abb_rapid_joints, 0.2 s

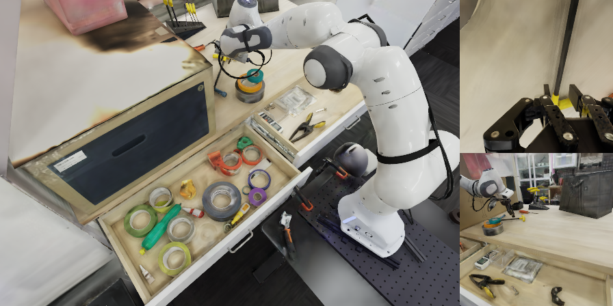R joints -3 50 -4 -73 6 145 42, 841 -90 56, 38 -3 -93, 74 62 28, 34. Camera 72 540 800, 41 -35 -84, -65 -76 0
MoveAbsJ [-3.3,50.4,-4.1,-72.6,5.7,145.3,41.9], vmax, fine, tool0;
g_MoveTo 33.6;

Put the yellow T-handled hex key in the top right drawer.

MoveAbsJ [-3.0,52.2,-4.6,-70.4,5.2,145.4,42.3], vmax, fine, tool0;
